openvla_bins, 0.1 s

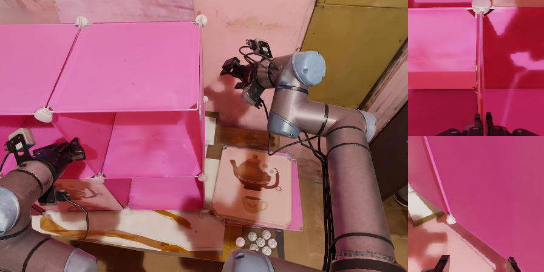R 86 -186 820, -48 -13 87, -71 -53 -47, 66. L -366 19 708, -1 -39 92, -100 1 -1, 6. Camera 1187, 0 -54 -84

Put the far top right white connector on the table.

125 113 123 134 126 126 193 128 128 128 128 128 128 0
